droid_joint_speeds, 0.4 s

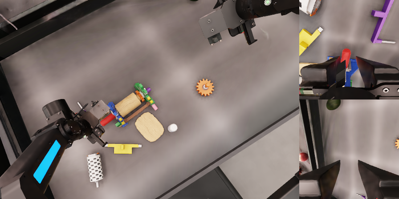R joints -7 112 66 -15 0 -92, 447 -303 329, 48 -7 -88, -88 5 -48, 33. L joints -7 160 99 -20 12 71, 450 155 77, 7 -24 -97, 98 20 2, 33. Camera 298 22 767, 16 -11 -98, -58 -81 -1

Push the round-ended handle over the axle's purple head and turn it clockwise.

[0.00, 0.00, 0.00, 0.00, 0.00, 0.00, 0.60, 0.26, -0.36, -0.80, 1.04, -0.21, -1.10, 0.54]
